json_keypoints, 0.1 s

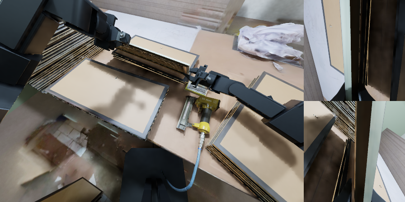R 576 -123 159, 51 86 -2, 62 -35 70, 13. L 622 150 264, 59 -36 -72, -62 36 -69, 10. Base. Camera 217 23 481, 51 0 -86, 1 -100 0
{"right": {"points": [514.7, -226.4, 161.2, 565.4, -117.3, 147.6, 586.2, -129.1, 170.8]}, "left": {"points": [551.1, 192.5, 350.8, 613.1, 155.3, 253.9, 631.6, 144.4, 274.5]}, "base": [0.0, 0.0, 0.000]}

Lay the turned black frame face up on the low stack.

{"right": {"points": [516.6, -221.8, 164.8, 571.6, -115.0, 156.7, 584.0, -122.2, 170.7]}, "left": {"points": [551.0, 193.1, 348.2, 615.7, 154.1, 254.5, 628.3, 146.9, 268.3]}}
